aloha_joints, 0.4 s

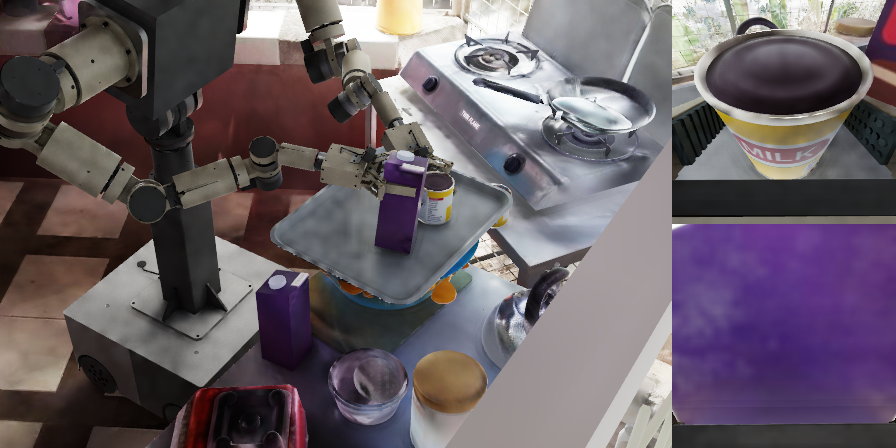R joints 155 -110 38 51 -41 -37 -111, 734 -69 311, 95 31 -6, 31 -95 2, 66. L joints -137 -107 146 -64 21 42 -47, 735 34 198, 79 -44 -41, -48 -88 1, 74. Base. Camera 1342 -1303 1326, -42 65 -63, 84 54 0
[-2.384, -1.861, 2.556, -1.109, 0.363, 0.725, -0.820, 0.98, 2.704, -1.915, 0.659, 0.891, -0.720, -0.643, -1.929, 0.88, 0.000, 0.000, 0.000]

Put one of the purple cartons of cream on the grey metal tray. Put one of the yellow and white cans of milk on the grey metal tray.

[-2.381, -1.857, 2.555, -1.104, 0.359, 0.710, -0.815, 0.99, 2.694, -1.919, 0.657, 0.869, -0.764, -0.634, -1.890, 1.00, 0.000, 0.000, -0.001]
